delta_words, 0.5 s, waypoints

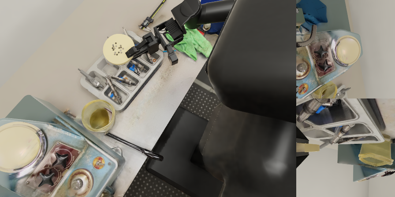R -75 635 384, -88 15 -45, -10 -99 -13, 14. L -216 410 -212, -53 56 63, 77 1 64, 107. Camera 726, 0 96 29, 100 0 0

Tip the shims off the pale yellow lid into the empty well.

R down 4 tipaway 4 tipright 3 close 14
